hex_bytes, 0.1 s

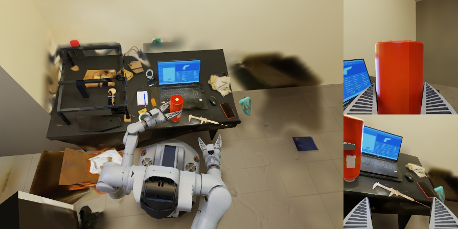R 271 1139 509, 8 38 92, 96 -27 3, 119. L 55 1121 732, 83 0 56, 56 0 -83, 91. Camera 1329, 2 86 51, 100 -2 0

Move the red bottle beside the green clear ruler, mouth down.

8008008008008008000087E077A718800800800620
